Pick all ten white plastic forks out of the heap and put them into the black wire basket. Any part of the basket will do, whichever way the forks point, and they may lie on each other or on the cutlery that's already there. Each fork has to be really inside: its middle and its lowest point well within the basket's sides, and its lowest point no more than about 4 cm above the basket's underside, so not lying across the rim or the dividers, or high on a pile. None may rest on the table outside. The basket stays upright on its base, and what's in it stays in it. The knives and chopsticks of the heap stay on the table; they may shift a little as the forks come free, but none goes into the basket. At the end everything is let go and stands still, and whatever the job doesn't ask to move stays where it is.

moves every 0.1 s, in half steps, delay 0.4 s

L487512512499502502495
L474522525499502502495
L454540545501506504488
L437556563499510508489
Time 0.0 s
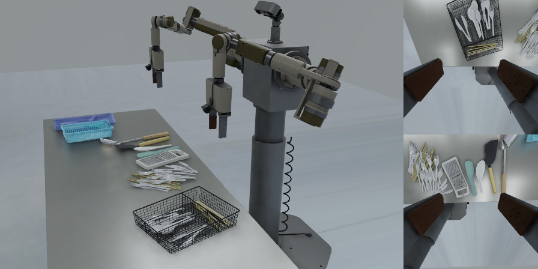C520 R445627781501600501470499595084 L512627605499600500468499595084

L429566574499514510484
L422570581500516513486
L422572583500518513483
L422570581499520515486
L422572581497520514483
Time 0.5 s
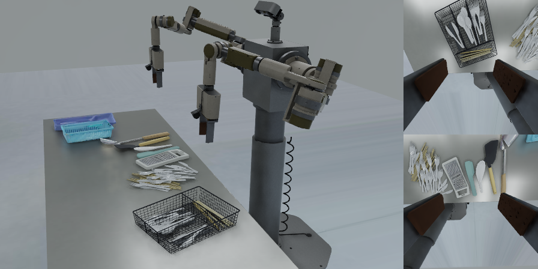C520 R445627781501600501470499595084 L500637616494600500473498596066

L424572581499520515486
L422570583498522516484
L422572583498520516488
L424572583499520515500
L422572583499520515500
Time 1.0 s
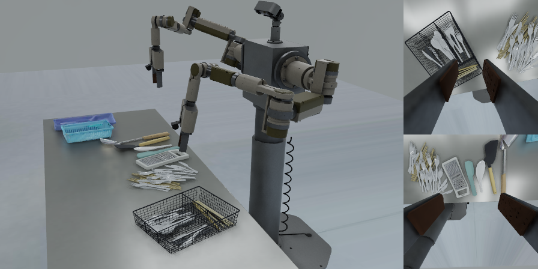C520 R445627781501600501470499595084 L478656637480598501490497599035

L421572584500518513500
L424572583500516513500
L424574583500514513500
L424576581499514510500
L444582563499508504500
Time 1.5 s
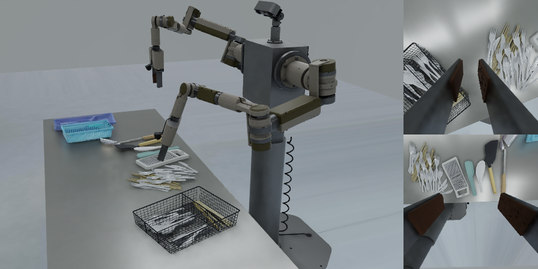C520 R445627781501600501470499595084 L455676659466594505509498600022

L463588544499504502500
L482570521
L498546506
L501524498
L501512498
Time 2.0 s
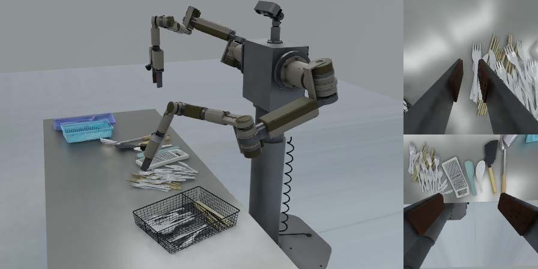C520 R445627781501600501470499595084 L437697678459591509520500598022

L498504499
hold
hold
hold
L499498497
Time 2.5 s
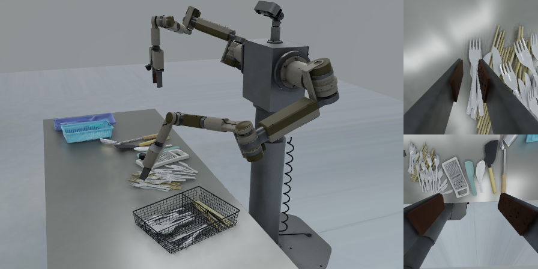C520 R445627781501600501470499595084 L436706680459591509520500598022

L504510501500500500492
L506522506500500500492
L508528507
L508530507
L504526506
L503520503
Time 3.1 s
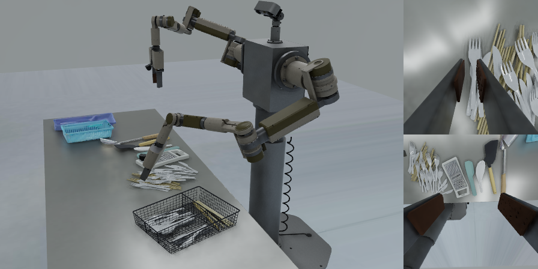C520 R445627781501600501470499595084 L436708680458591509521500598016

L502514501
L500510500
L500504500
hold
hold
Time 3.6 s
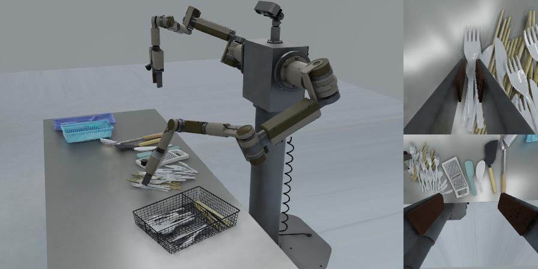C520 R445627781501600501470499595084 L437714682458591509521500598014

hold
L501500498500500500495
L500500500500500500495
L500500500500500500495
L500500500500500500495
L500500500500500500495
L500500500500500500495
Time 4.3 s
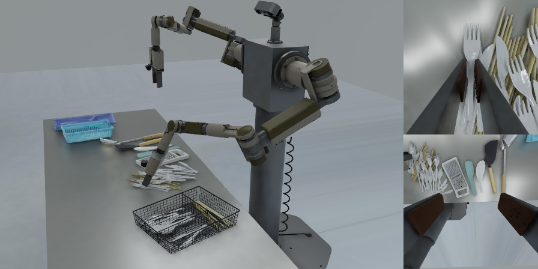C520 R445627781501600501470499595084 L437715682458591509520500598010

L500500500500500500495
L500490500500500500508
L500482500
L498462499
L499446497
L498450499
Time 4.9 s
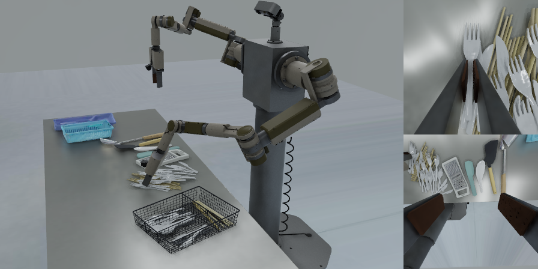C520 R445627781501600501470499595084 L437715682458590509521500598007

L497460501
L498480499
L498494499
hold
hold
